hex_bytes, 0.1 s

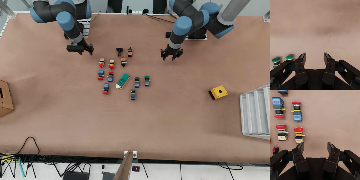R -353 784 529, -1 100 0, -100 -1 3, 61. L 213 767 472, 0 100 0, 100 0 -2, 47. Camera 937, -1 95 31, 100 2 0

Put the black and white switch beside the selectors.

84786C7E7800800800469800800800800800800729
